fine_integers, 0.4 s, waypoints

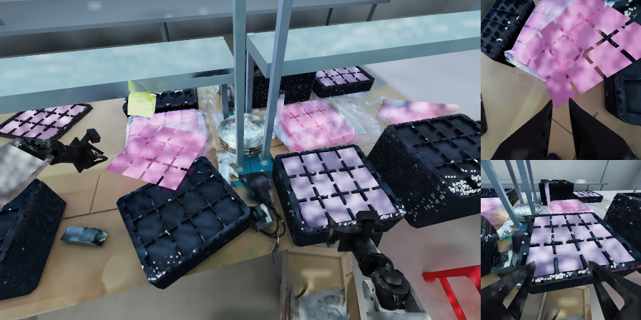R 442 -253 202, 93 0 -37, 1 -100 3, 90. L 684 570 213, 58 -31 -75, -71 -65 -28, 27. Base. Head 0 50. Camera 159 60 809, 65 0 -76, 0 -100 0
44224,-25251,20224,25831,403,17614,8952,68407,57019,21262,26162,-13165,10967,2736,0,0,0,0,8730

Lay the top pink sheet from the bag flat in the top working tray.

44287,-25299,20179,25777,410,17664,8968,71908,58017,20262,26318,-8900,13036,2787,0,0,-2,0,8729
